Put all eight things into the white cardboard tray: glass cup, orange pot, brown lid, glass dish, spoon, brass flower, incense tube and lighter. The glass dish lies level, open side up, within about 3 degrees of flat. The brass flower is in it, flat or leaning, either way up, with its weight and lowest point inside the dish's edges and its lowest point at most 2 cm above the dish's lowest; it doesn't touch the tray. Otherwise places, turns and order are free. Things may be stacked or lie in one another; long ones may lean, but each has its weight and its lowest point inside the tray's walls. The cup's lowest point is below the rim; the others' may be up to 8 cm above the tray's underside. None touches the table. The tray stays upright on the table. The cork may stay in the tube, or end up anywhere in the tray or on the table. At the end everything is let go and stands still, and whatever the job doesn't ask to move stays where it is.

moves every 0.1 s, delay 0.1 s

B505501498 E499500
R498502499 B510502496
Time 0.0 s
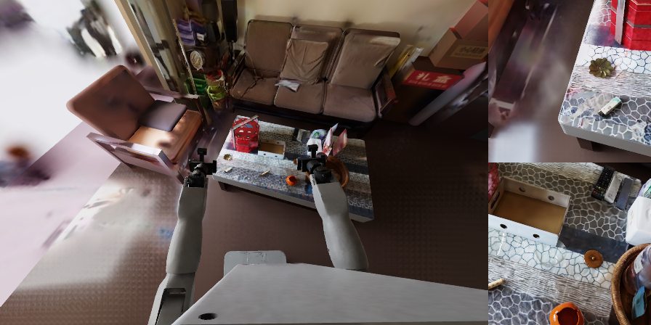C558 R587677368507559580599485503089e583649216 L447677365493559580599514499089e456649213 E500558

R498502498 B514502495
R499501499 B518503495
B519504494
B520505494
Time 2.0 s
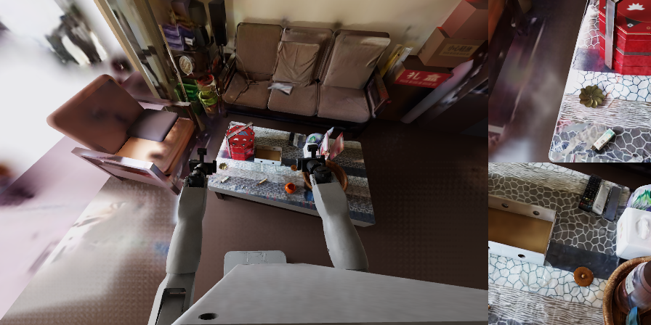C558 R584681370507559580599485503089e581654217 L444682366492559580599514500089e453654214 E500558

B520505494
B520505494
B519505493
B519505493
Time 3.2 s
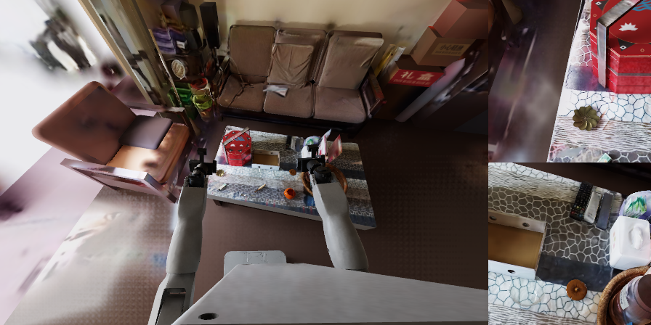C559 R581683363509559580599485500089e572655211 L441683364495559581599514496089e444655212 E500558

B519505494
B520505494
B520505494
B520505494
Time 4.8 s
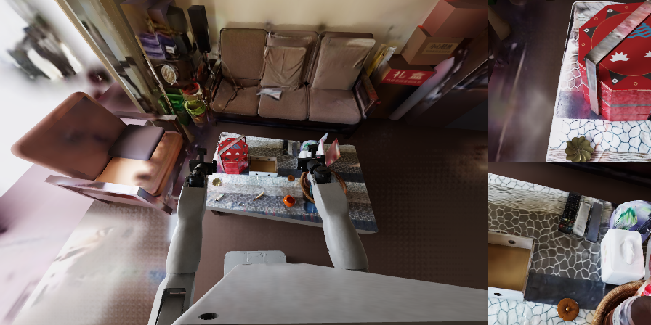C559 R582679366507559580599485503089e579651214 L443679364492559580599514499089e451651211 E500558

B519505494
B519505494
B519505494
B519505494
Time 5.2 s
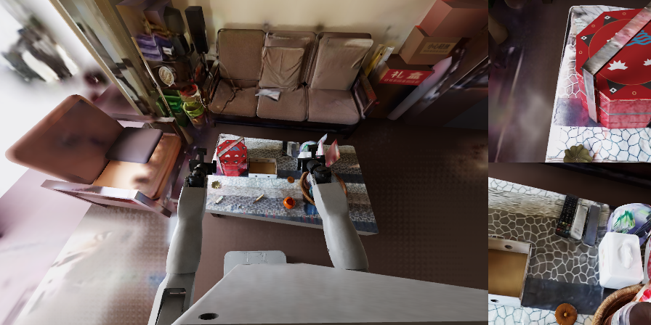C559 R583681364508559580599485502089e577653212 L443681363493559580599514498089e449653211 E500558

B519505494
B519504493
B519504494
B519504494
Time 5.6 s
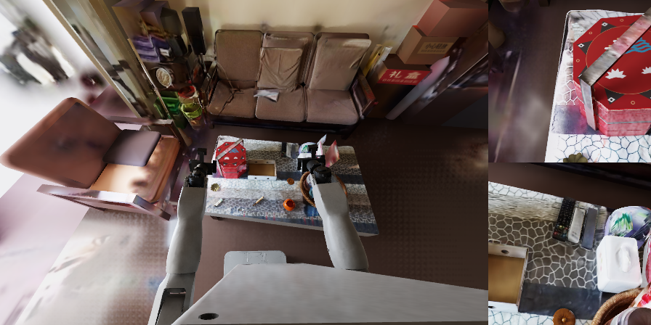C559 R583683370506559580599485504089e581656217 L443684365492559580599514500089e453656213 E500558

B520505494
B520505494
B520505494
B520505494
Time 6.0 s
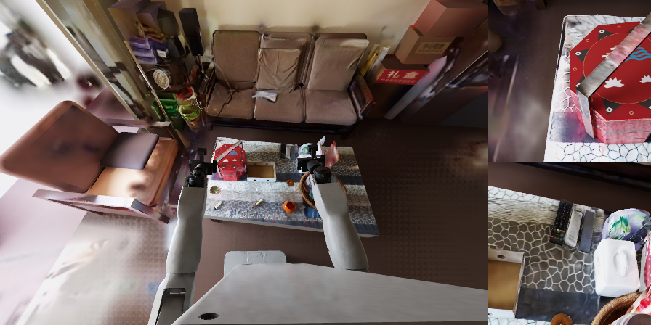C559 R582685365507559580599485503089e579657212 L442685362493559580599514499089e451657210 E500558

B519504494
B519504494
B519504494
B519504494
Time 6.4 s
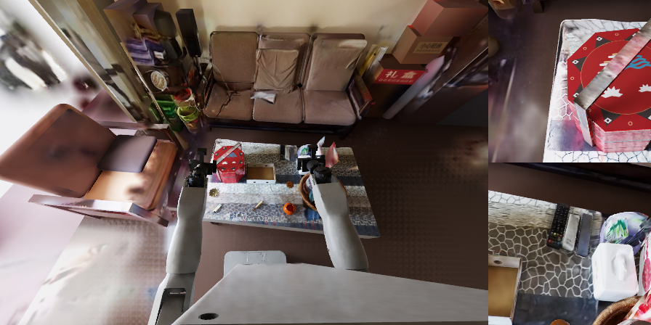C559 R586679365507559580599485503089e582652213 L446680362492559580599514499089e454652210 E500558

B519504494
B520504494
B520504494
B520504494
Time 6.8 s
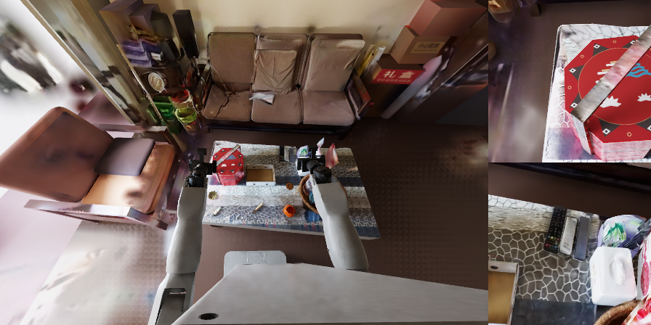C559 R580678366507559580599485503089e576651213 L440679363492559580599514499089e448651210 E500558

B520504494
B519504494
B519503494
B519503494
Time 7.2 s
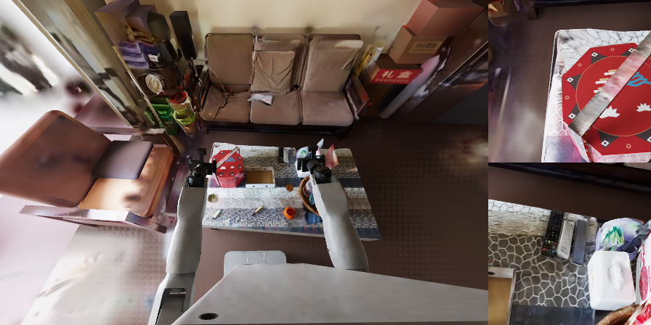C559 R585679366507559580599485503089e581652213 L445680363492559580599514499089e453652210 E500558

B519503494
B520503494
B520503494
B520503494
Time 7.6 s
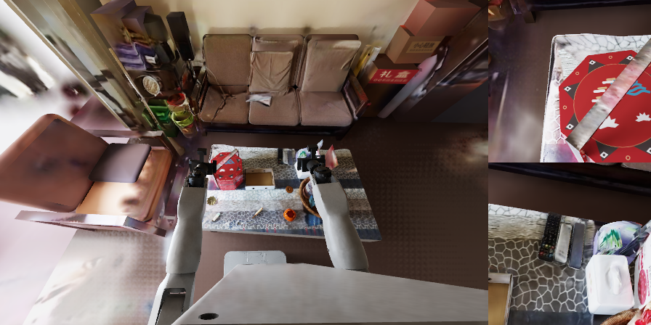C558 R584680371507559580599485502089e580653218 L444680368493559580599514499089e452653216 E500558

B520503494
B520502494
B520502494
B520502494
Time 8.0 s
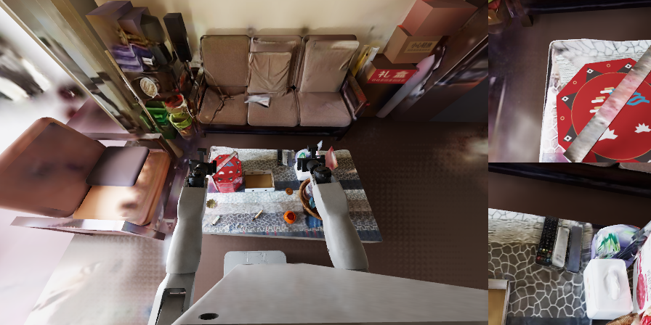C559 R588679366507559580599485502089e583652214 L448680365493559580599514498089e455652212 E500558

B520502493
B520503493
B520503494
B520503494
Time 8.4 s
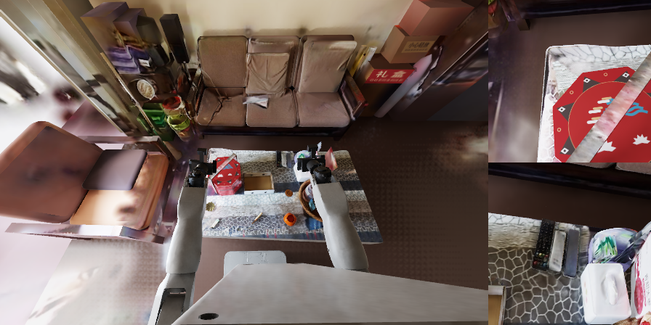C558 R584676370506559580599485504089e582648217 L444676366492559580599514500089e454648214 E500558

B520503494
B520502494
B520502494
B520502494
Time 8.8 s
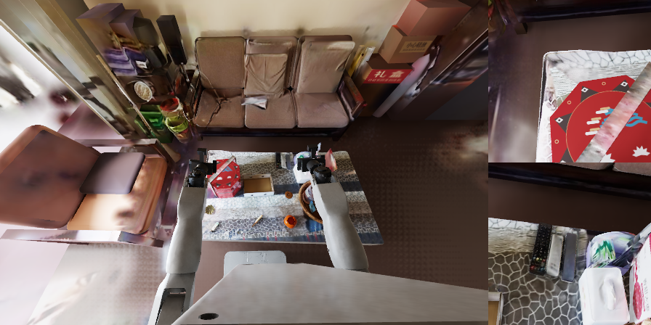C559 R586680365507559580599485502089e582653213 L446680363493559580599514499089e454653211 E500558

B520502494
B519503494
B519503494
B519503494
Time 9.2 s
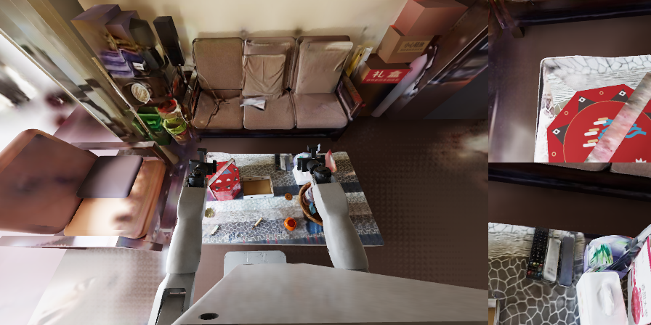C558 R583678368507559580599485503089e580651216 L443679365493559580599514499089e452651213 E500558

B520503494
B520502494
B520502494
B520502494
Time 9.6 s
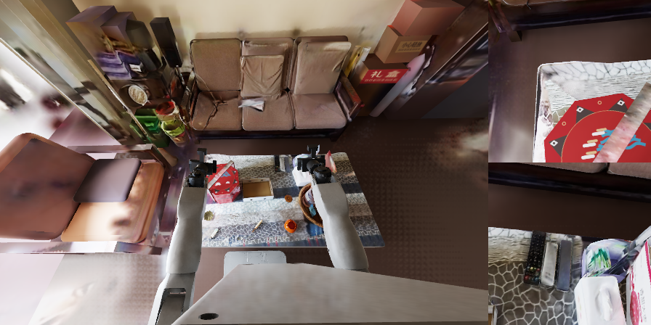C560 R582682364508559580599485502089e577655212 L442682363493559580599514498089e449655210 E500558

B520503494
B520503494
B520503494
B515502496
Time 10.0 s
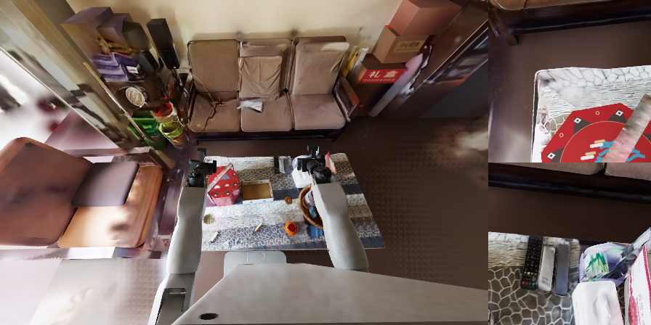C559 R583681364508559580599485502089e578654212 L443682363493559580599514498089e450654210 E500558

B510501498
B506500499
hold
hold
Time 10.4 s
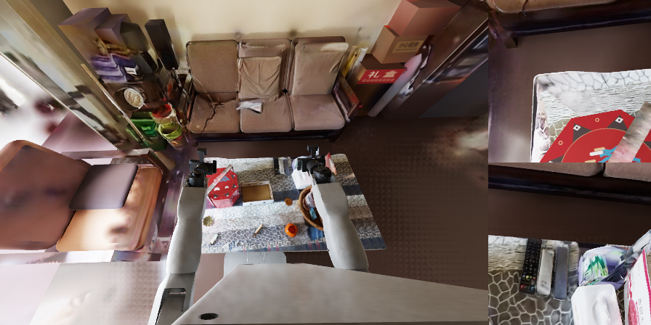C559 R587680370507559580599485503089e585653218 L447680367492559580599514499089e456653214 E500558

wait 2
R497514504498497499500 L507510491497504500500
R494529508497494498500 L515520482495508500500
R494537510496492498500 L517528476493510500500
R500523508497495498500 L509522481495507500500
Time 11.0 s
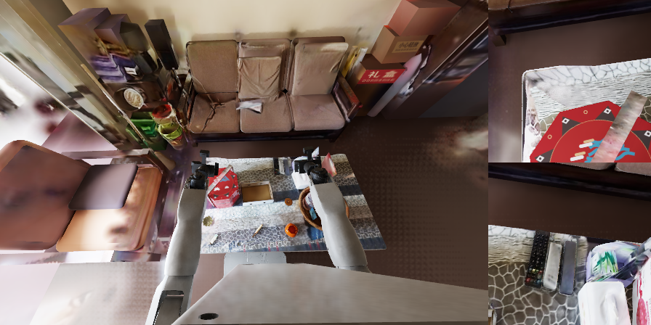C559 R584690372501562578598484511089e586652220 L453685362500563578599513490089e453652212 E500558

R500521509497496498494 L508520482495507501500
R496527511497494498494 L513523480494509501500
R495535512496493497500 L516526476493510501500
R498524508497495498500 L508521481495506501500
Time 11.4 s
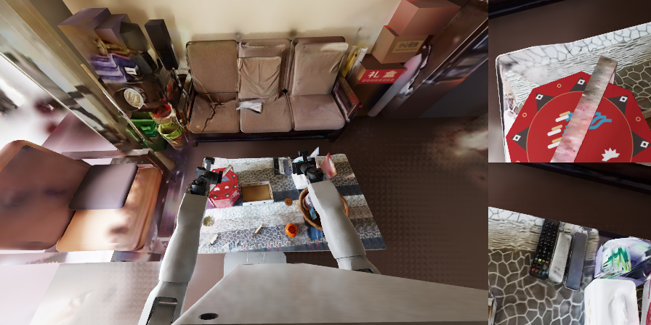C559 R582701375497566575596482520083e590652226 L459694355509568573597511478089e448651208 E500558

R500522509498495498500 L507521482495506501500
R496527511498494497500 L511525480494509501500
R496535512496493496500 L514528477494511502500
R497523509497495498500 L505522482496507502500
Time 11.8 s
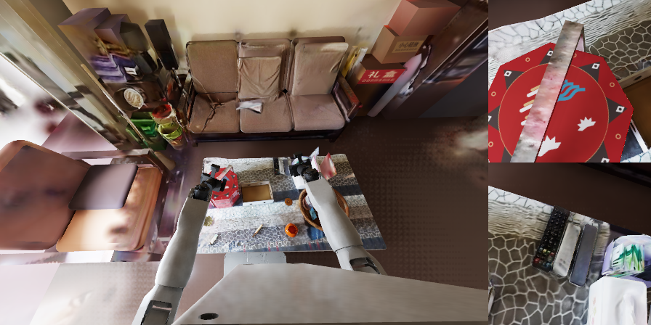C559 R580711378494568573594480527083e591651232 L463701349515573567594510468089e444650205 E500558

R498521510498496498492 L504521483495507502500
R497526512498494497492 L509525481494509502500
R496535512497493497500 L511529478494510502500
R497522510498495498500 L504521485496507502500
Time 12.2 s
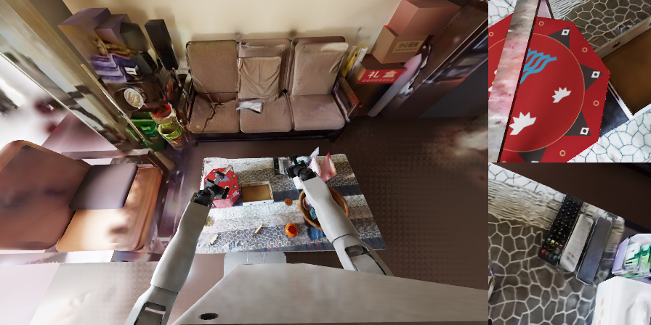C559 R577724381490572569590477537076e591649241 L468712340522579558589509455089e438649204 E500558

R498521511498496498500 L503520486496507502500
R495527512498494497500 L504525482495509503500
R494534513497493497500 L506531478494510503500
R493521510498496498500 L502521486496507503500
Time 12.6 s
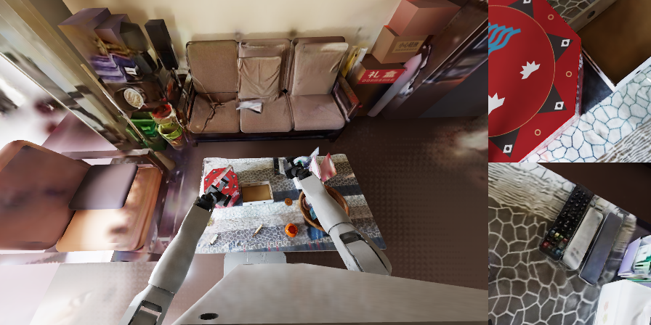C559 R577736384488575565586475545076e589646252 L471723332526583549583507444089e434647204 E500558

R494520511498496498493 L499520489497507503500
R492526513498494497493 L500525487496509503500
R494531511497494497500 L500530483495510503500
R493516512499496499500 L496519490497506503500
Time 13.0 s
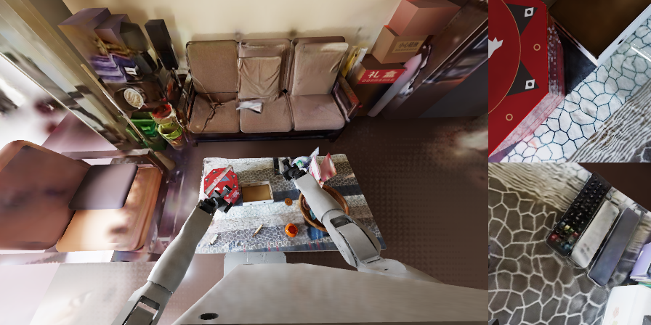C559 R576746386487577562582473550069e585642263 L472731327528586542576507436089e431647205 E500558

R494505510500498499500 L496508497499503502500
R493515510499496498500 L496514495498505502500
R494528508498495498500 L495526489496509503500
R495525507498496498500 L494523492498507503500
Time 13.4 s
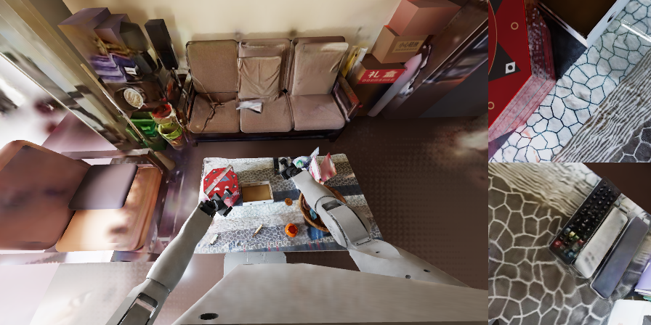C559 R574751390485578561579472555069e579636275 L472737323529589536571506430089e428646207 E500558

R491521508498495497500 L490527492498506504500
R493516511500496498500 L494519494498504502500
R497517506e496514509 L496514496498503501500
R496520502499497498492e501524499 L491521495498506503500
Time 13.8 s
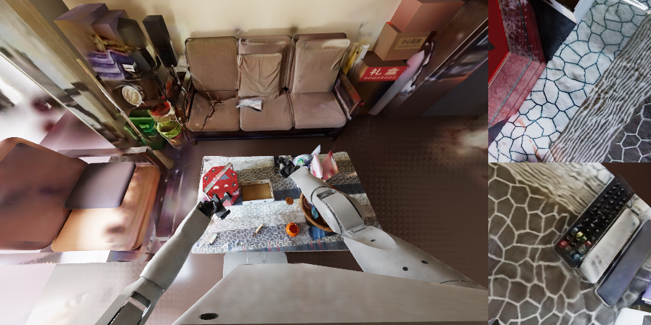C559 R565750385484579559574471560069e569631275 L464736311528591531566506425089e417644199 E500558

R497520504498497498492 L491518495498505503500
R494526505499496498500 L485524496498506503500
R498525505499497498500 L489518498499504502500
R494523507499497497500 L485524497498506504500
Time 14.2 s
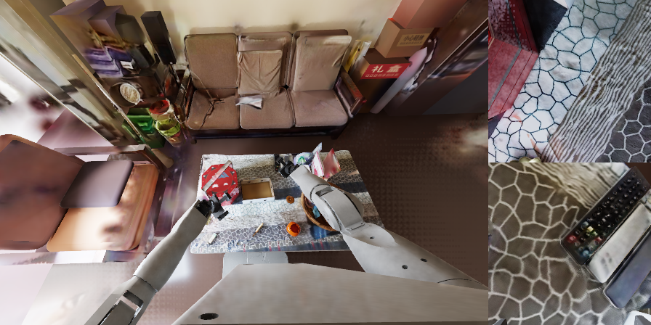C558 R566750387485582555571470563061e567628281 L460734314528593526558505419089e410641206 E500558

R492516514500497499500 L491518496498505502500
R496516508499497500500 L494514499499503501500
R496522503500496498500 L484519500499505503500
R496521504500497498500 L487516499498505503500
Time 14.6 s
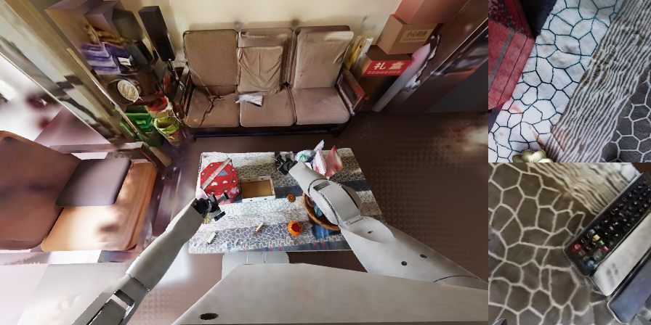C559 R560747393483582555567469567061e563627285 L456731312527594521553504415089e403639208 E500558

R494525503500497497500 L479520501498506504500
R496522505499497499500 L486515501499505503500
R493525504499496498500 L481520502499507504500
R496520508499497499500 L487516501499505503500e489520503
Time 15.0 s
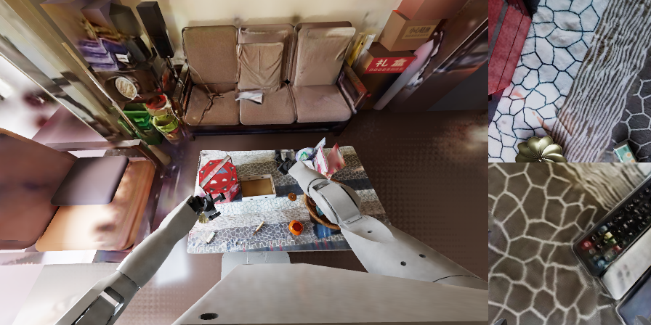C559 R563743393483583553563468571061e567622286 L454725311525595517548504412089e402632209 E500558

R497516507500498499500 L490512502500502502500e493518501
R493521499499497498493 L484517502499505503500
R488529490499494496493 L476526497497509504500
R483534486499493496500 L466530499497510506500
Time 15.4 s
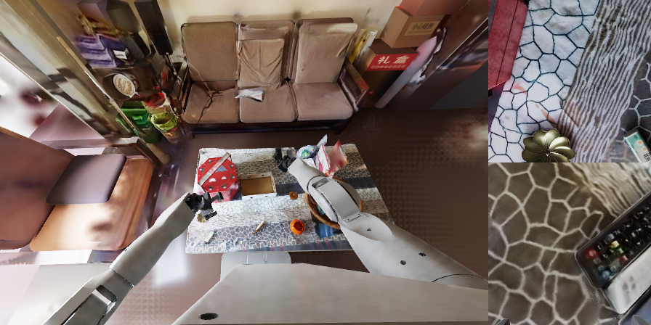C559 R560745391484584552558466574054e565626283 L448728307523597511538502407089e396632209 E500558

R485528488499495498500 L472519505499506505500
R487516479499496498500 L475518505499507505500
R489505473499495496500 L475523501498510505500
R494501474500495497500e543545442 L482517500498506504500
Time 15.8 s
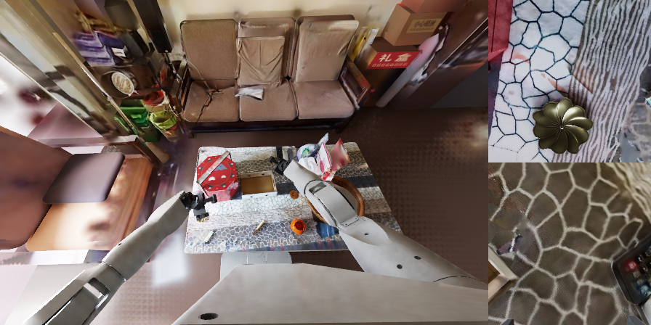C559 R554745389483585550553465577054e566627279 L439728308518598508529503404089e393627213 E500558

R496504459498494495500e543541439 L479515503499506504500
R497506461498495496500e532529452 L484511503499506503500
R492504460499494496493e528524455 L479518503499507505500
R489500463499494496493 L475524501499509506500
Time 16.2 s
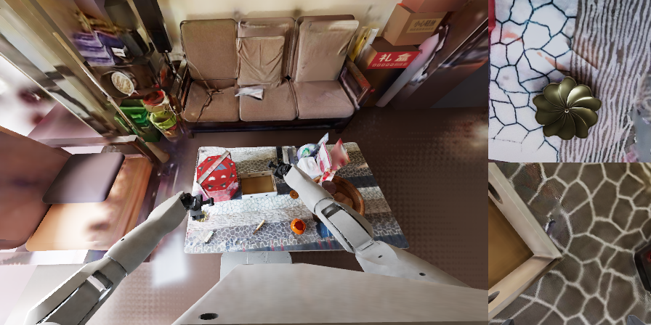C559 R553744378484586548546463581053e578638262 L432734308513599504519502402089e392626217 E500558

R487498463499493496495 L473528500498510506500
R491498476500495497500 L481519502499506504500
R491500475500496497500 L491522504499506504500
R489500471500495496500 L495531503499510505500
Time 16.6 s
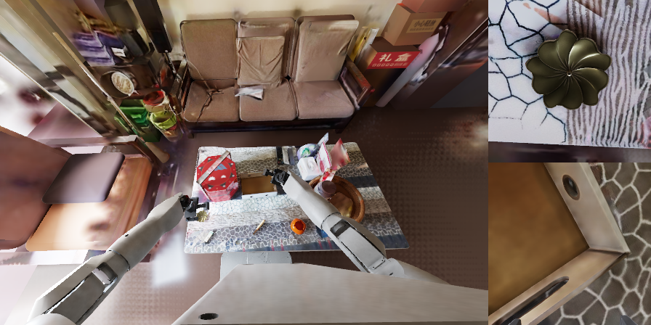C559 R546743365484587546537462585047e586643249 L421743307505600501508500400089e394627221 E500558

R485498467501493496500 L496538502499511506500
R490503472499495497500 L500525503500507503500
R490505472499496497492 L502509505
R487503471500495496492 L501501505
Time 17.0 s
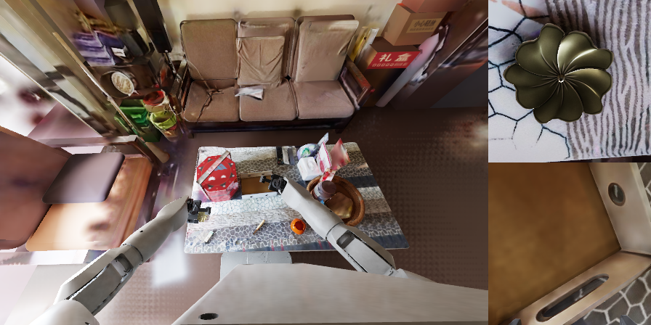C559 R541742354485588545529460587045e590645241 L420754306499600498496498400089e399631225 E500558

R482499469501494496500 L499500505
R488501477500496498500 L499501503
R487503475500496498500 L500501503
R486504471500495496500 L500501503
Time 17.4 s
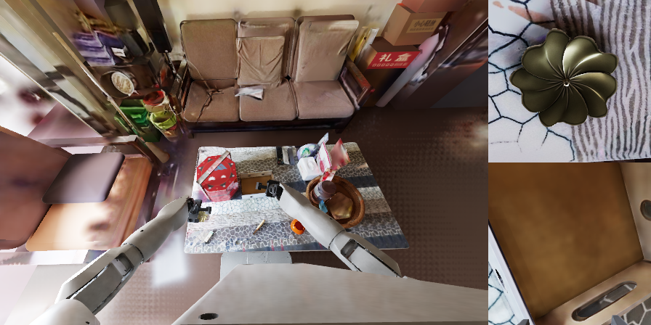C559 R535741344486588545521458588039e593647235 L421754307500600499496499400089e399631226 E500558

R483502468501494496500 L500501502
R486504476500495497500
R486504476500496497493
R484503474501495497493
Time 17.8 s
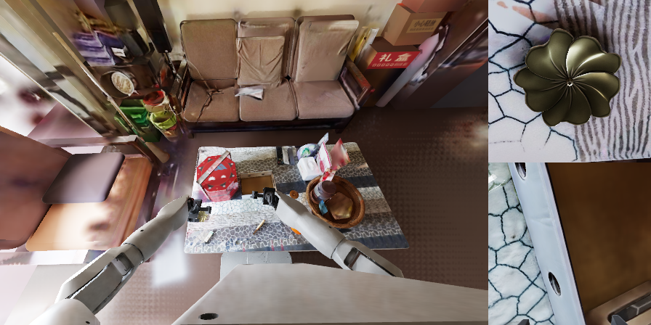C559 R529743333487589544512457589038e595647230 L421754307500600499496499400089e399631226 E500558

R480501471502494497500
R487503478501496497500
R486505475500496497500
R483504474501495497500
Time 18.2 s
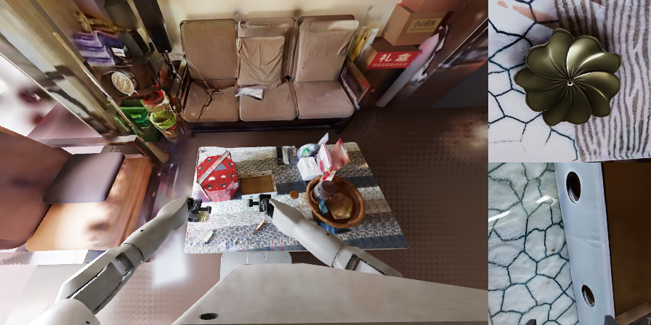C559 R522743322489589545503455589033e595648226 L421754308500600499496499400089e399631226 E500558

R479503472502494497500
R485503479501496498500
R485506476501496497493
R481506475502495497493e490505485
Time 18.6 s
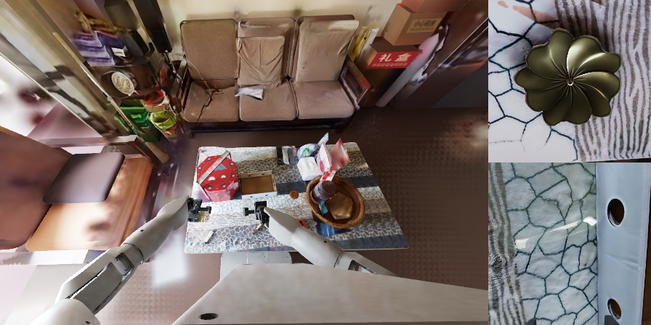C559 R517744314489588546495454589031e595648223 L421754308500600499496499400089e399631226 E500558

R478505475502495497500e488506484
R477506474500496499500
R482509481500496499500
R488511490501497498500
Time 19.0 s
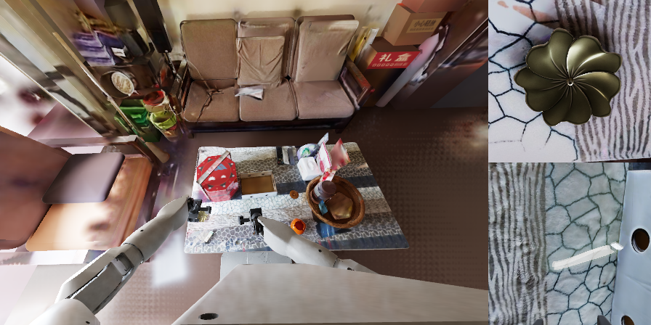C559 R508746303489588547487452587026e591650218 L421754308500600499496499400089e399631226 E500558

R491511493501498498500
R492509496501498499500e488504494
R493507497501498499500e489504493
R492507495
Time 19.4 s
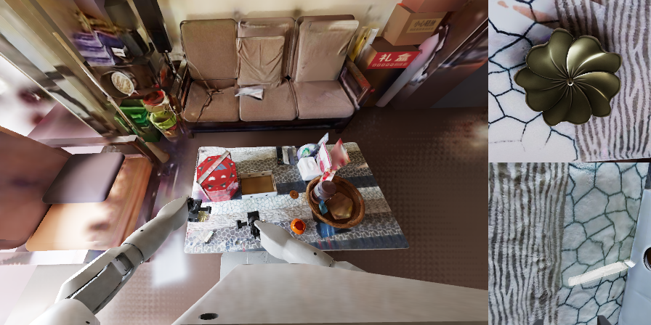C559 R507749304490587549483450585026e588650217 L421754308500600499496499400089e399631226 E500558

R492508492500498500500
R494508492
R495507495501499499500
R495506496
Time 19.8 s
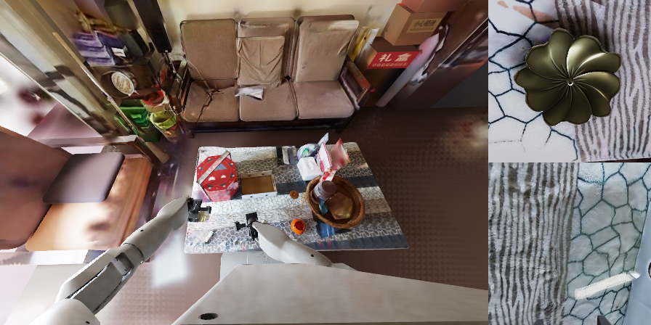C559 R505751301489587549482450585026e586651216 L421754308500600499496499400089e399631226 E500558

R496504497
R498503499
R501502500
R501502500
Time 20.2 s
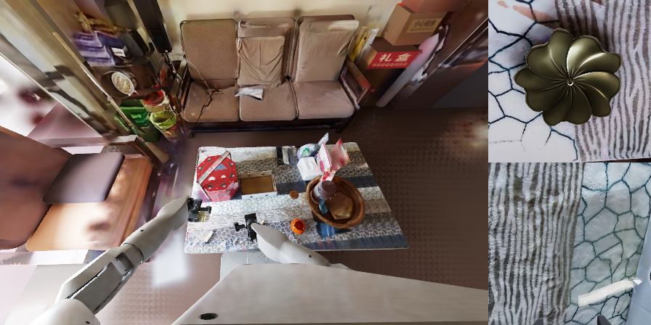C559 R504751300489587549481450585026e584651215 L421754308500600499496499400089e399631226 E500558

R500502500e497502496
hold
R499503498
R500502500
R501502500
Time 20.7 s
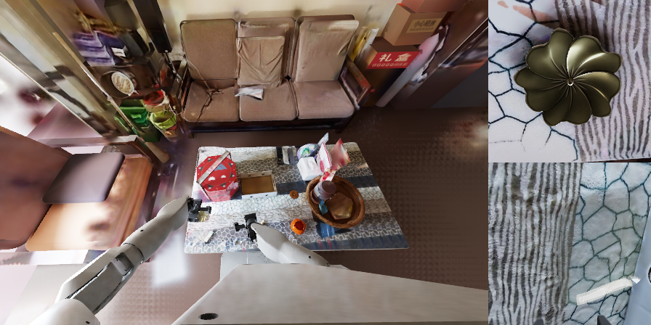C559 R503752300489586549481450584026e583651215 L421754308500600499496499400089e399631226 E500558

R501502500
hold
R500502500
R500502499
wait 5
R498515507
R496528513500502500500
R495530514499503499500
R492522516
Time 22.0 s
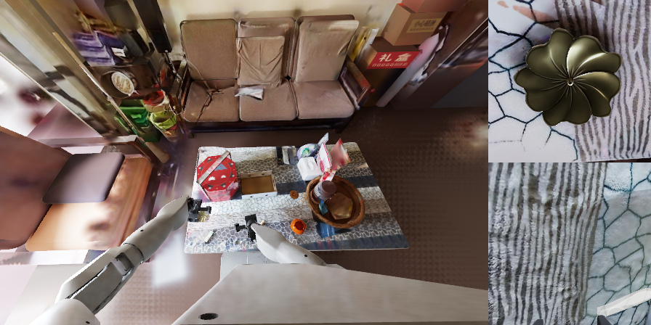C559 R504760300491587548481451585026e579652216 L421754308500600499496499400089e399631226 E500558

R491517516501502501500
R496516513
R498510506
R498508505
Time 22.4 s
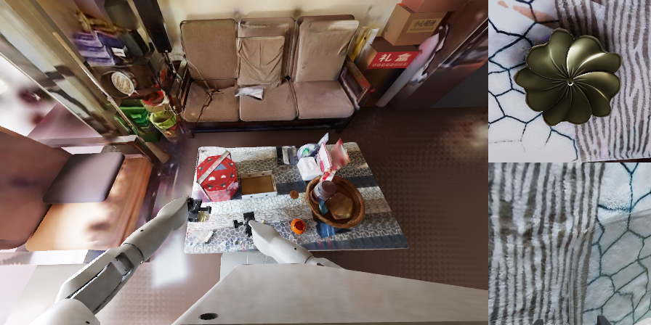C559 R501766305492587549484450585026e569652220 L421754308500600499496499400089e399631226 E500558

R499509507
R501510508
R498505507
R496504506
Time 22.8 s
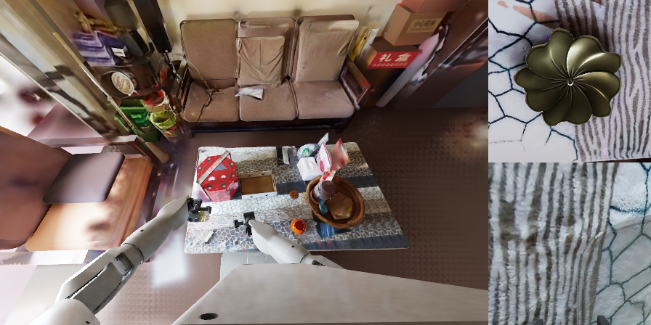C559 R502769307492587549483451585026e566651222 L421754308500600499496499400089e399631226 E500558

R497506506
R499506505
R499505505
R499505506
